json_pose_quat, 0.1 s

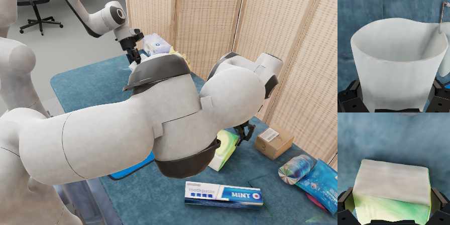R 631 -204 48, -38 1 -92, 36 -92 -15, 85. L 524 373 85, 11 -55 -82, -1 -83 56, 70. Camera 140 -627 698, 37 66 -65, 87 -49 0
{"right": {"position": [0.631, -0.204, 0.048], "rotation": [0.041, -0.961, -0.195, 0.191], "gripper": 0.085}, "left": {"position": [0.524, 0.373, 0.085], "rotation": [0.291, 0.955, 0.012, 0.053], "gripper": 0.070}}

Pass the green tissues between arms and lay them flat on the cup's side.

{"left": {"position": [0.525, 0.369, 0.086], "rotation": [0.316, 0.935, -0.076, 0.142], "gripper": 0.030}}
